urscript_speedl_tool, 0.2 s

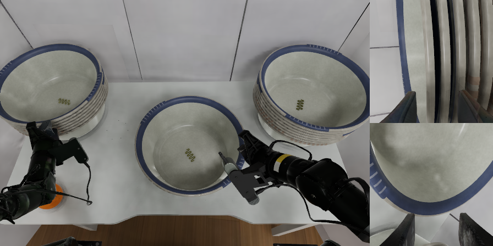R 152 567 247, -29 77 57, -58 -62 54, 30. L -404 596 343, -30 27 92, 8 96 -25, 32. Camera 804, -1 86 51, 100 1 0

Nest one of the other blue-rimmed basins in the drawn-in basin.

speedl(in_tool([-0.103, -0.039, -0.047, -0.34, -0.35, 0.47]), a=5) # right
rq_move(178) # right
speedl(in_tool([0.003, 0.004, 0.002, 0.00, 0.00, 0.00]), a=5) # left
rq_move(177) # left
